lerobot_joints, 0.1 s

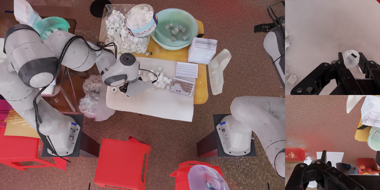R joints -3 -62 -8 -160 -2 127 -10, 352 -524 396, 48 2 -88, -3 100 1, 87. L joints -39 11 -20 -148 9 158 -97, 213 93 41, -2 1 -100, -48 87 2, 32. Camera -265 11 1217, 36 2 -93, 0 -100 -2
{"right_j1.pos": -3.3, "right_j2.pos": -62.4, "right_j3.pos": -7.5, "right_j4.pos": -160.0, "right_j5.pos": -2.3, "right_j6.pos": 126.7, "right_j7.pos": -10.0, "right_grip.pos": 99, "left_j1.pos": -39.3, "left_j2.pos": 10.7, "left_j3.pos": -19.6, "left_j4.pos": -148.2, "left_j5.pos": 8.5, "left_j6.pos": 157.9, "left_j7.pos": -96.8, "left_grip.pos": 37}

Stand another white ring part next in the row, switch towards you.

{"right_j1.pos": -3.3, "right_j2.pos": -62.4, "right_j3.pos": -7.5, "right_j4.pos": -160.0, "right_j5.pos": -2.3, "right_j6.pos": 126.7, "right_j7.pos": -10.0, "right_grip.pos": 99, "left_j1.pos": -41.0, "left_j2.pos": 13.1, "left_j3.pos": -17.8, "left_j4.pos": -147.9, "left_j5.pos": 11.8, "left_j6.pos": 160.7, "left_j7.pos": -100.9, "left_grip.pos": 0}
